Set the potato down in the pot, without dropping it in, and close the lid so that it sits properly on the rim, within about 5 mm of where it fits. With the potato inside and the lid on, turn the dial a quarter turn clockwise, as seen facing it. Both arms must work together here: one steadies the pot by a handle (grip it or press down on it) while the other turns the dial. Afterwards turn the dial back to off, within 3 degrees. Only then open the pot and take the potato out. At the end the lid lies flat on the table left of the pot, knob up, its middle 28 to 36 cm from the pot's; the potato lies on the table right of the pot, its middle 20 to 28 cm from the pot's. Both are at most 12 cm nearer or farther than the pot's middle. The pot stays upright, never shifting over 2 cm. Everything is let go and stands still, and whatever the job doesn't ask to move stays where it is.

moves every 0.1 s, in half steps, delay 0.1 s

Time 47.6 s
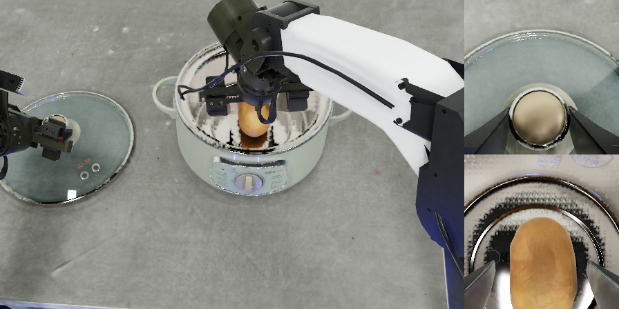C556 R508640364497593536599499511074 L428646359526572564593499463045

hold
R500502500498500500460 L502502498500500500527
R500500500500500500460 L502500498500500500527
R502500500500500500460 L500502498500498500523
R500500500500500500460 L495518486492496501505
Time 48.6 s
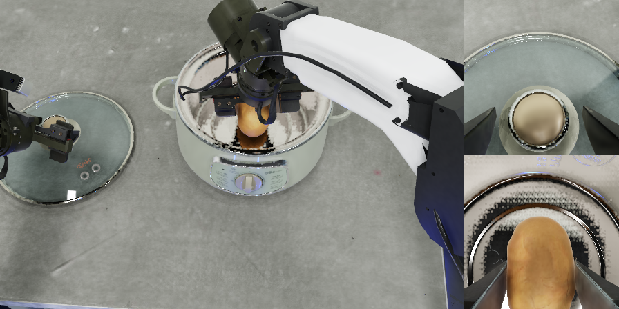C556 R508641364497593535599499511051 L428645359526572564593500463070

R499396494 L488414475
R501378492 L489402467
R503386488 L491412465
R505404486 L493426467
R503452488 L498462478
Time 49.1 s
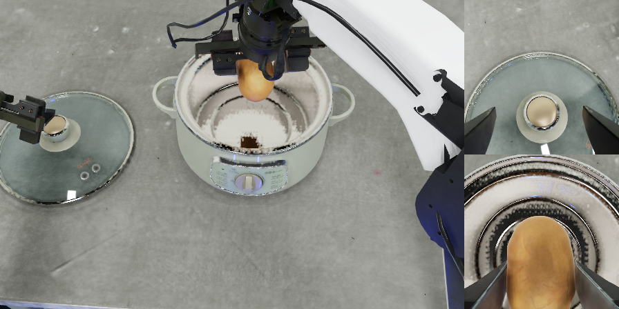C556 R508617364496593537599500511051 L425625354525571566593500464070

R505490491 L501486490
R504506496 L502500496
hold
L502496500
L502496500
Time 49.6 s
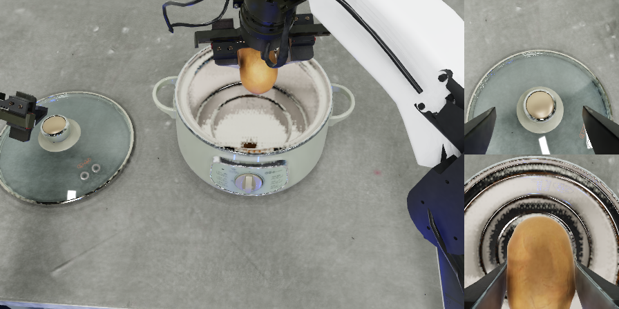C556 R509613362497594535599499512051 L425622352525572564593499464070

hold
hold
R526500498
R552502493
R570494492
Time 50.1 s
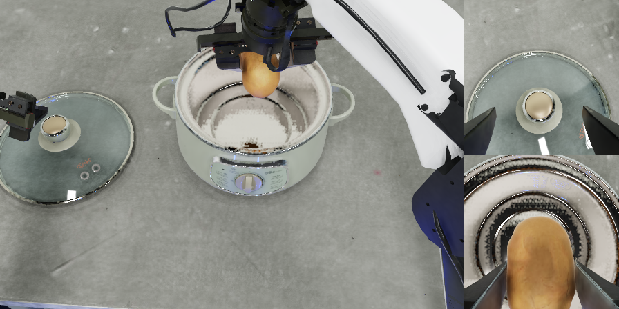C556 R511615361498594534599498511051 L425622352526572564593499463070

R572486495504498504490
R568488492504496504490
R567492490502496504490
R567492490
R570492492
